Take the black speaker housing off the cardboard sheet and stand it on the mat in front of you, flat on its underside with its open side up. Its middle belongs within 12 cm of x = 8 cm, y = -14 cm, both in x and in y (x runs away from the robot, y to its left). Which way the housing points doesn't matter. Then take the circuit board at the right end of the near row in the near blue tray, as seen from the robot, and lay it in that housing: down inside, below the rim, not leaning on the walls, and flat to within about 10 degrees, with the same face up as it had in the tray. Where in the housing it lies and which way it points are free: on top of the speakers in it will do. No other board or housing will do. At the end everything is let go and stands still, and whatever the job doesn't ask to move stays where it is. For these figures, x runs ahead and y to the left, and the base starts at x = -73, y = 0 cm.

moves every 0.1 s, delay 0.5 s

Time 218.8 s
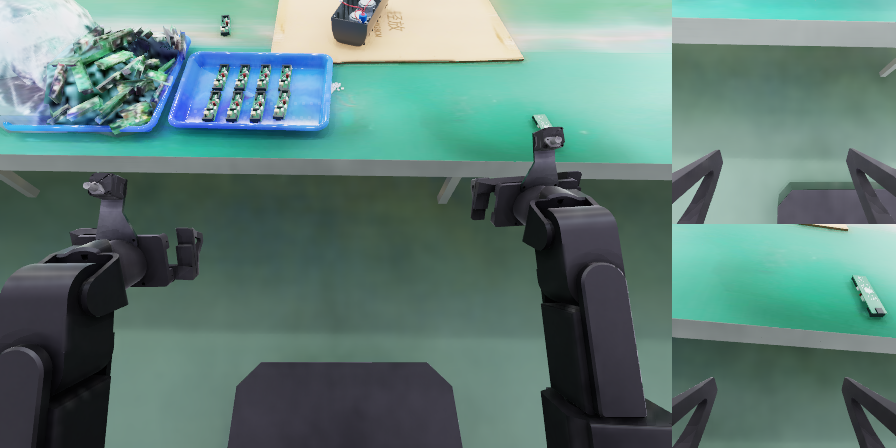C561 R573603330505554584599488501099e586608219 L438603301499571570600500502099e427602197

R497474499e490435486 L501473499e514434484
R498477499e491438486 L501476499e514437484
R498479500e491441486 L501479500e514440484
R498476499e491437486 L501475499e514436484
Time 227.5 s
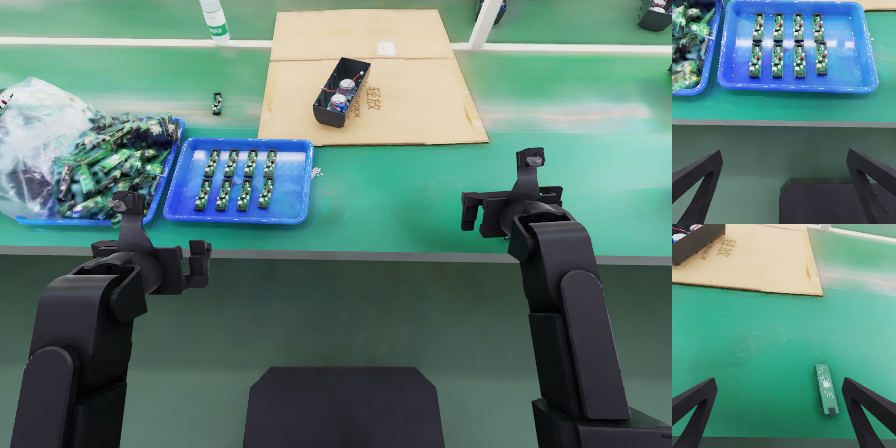C561 R573612330504555584599489502099e584608216 L438612301498572570600501502099e430602193

B519492500
B519492500
B519492500
B519492500
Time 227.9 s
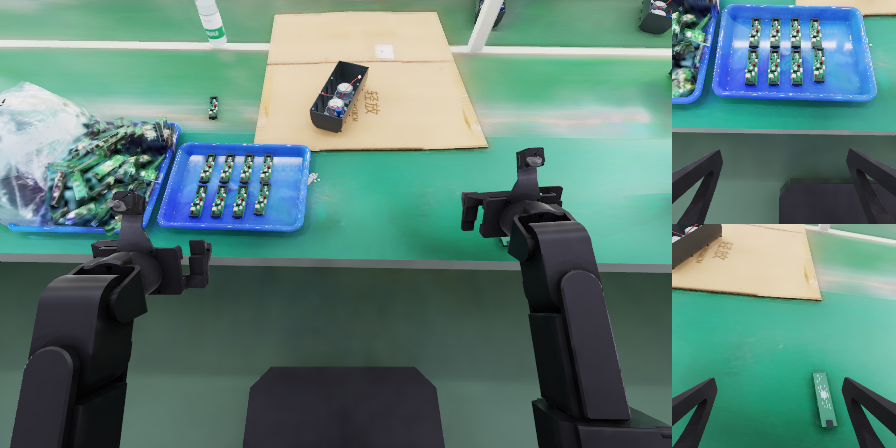C561 R573612330504555584599489502099e584608216 L438612301498572570600501502099e430602193

B519492500
B519492500
B519492500
B519492500
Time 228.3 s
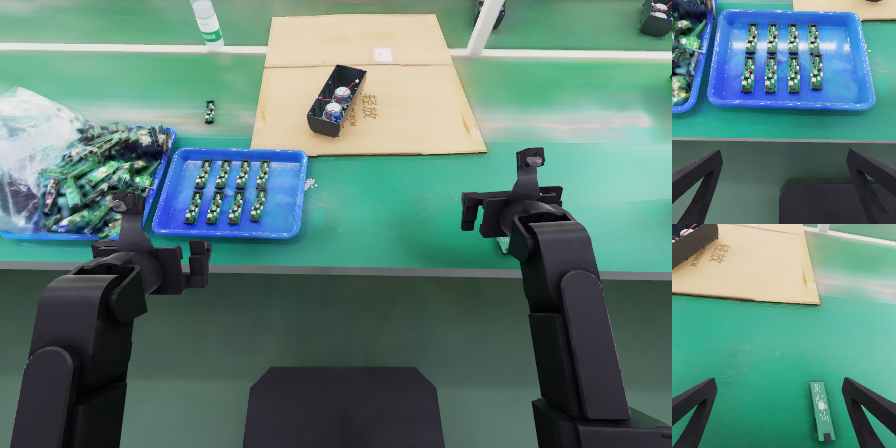C561 R573612330504555584599489502099e584608216 L438612301498572570600501502099e430602193

B519492500
B519493500
B519493500
B519493500
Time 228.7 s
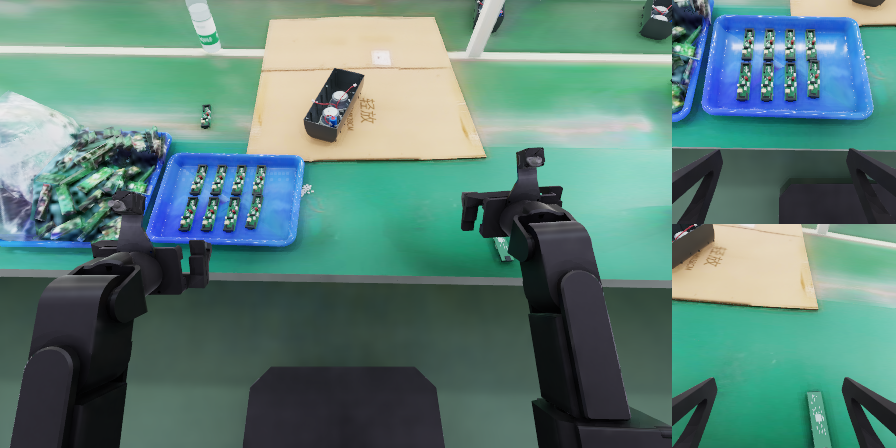C561 R573612330504555584599489502099e584608216 L438612301498572570600501502099e430602193

B519492500
B519492500
B519492500
B519492500
